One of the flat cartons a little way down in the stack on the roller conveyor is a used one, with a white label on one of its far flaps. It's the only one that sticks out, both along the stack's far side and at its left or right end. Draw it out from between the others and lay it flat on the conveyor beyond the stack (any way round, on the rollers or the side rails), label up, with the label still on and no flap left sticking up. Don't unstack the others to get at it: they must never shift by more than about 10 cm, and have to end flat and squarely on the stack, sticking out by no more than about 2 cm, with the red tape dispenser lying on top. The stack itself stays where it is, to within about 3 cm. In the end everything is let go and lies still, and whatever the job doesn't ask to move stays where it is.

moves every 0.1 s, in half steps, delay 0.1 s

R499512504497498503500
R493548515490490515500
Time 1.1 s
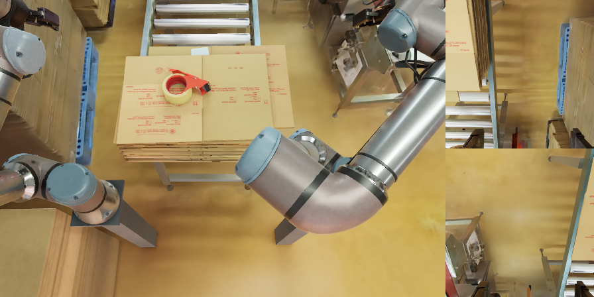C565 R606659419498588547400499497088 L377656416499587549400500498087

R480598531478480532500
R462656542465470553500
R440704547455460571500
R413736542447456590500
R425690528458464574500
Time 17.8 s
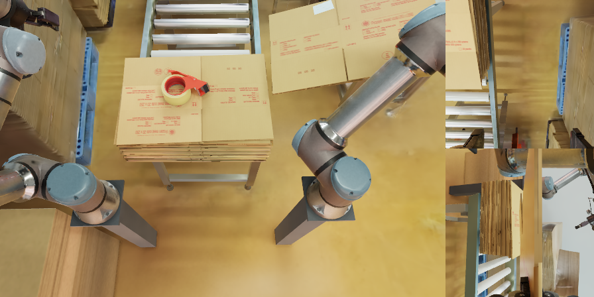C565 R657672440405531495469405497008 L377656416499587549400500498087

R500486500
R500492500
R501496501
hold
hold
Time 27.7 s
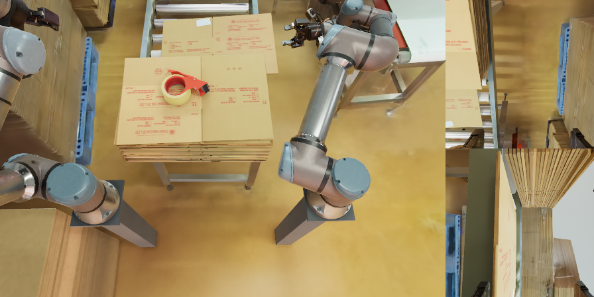C565 R567757511401508489492400498087 L377656416499587549400500498087

hold
hold
hold
hold
hold
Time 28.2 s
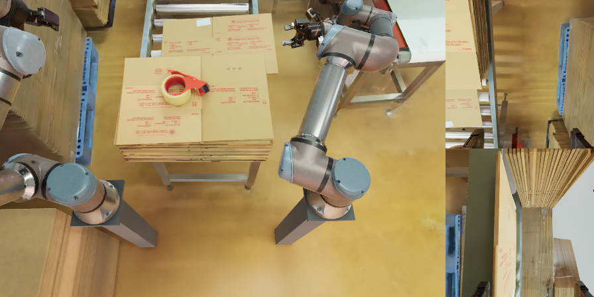C565 R567757511401508489492400498087 L377656416499587549400500498087

done
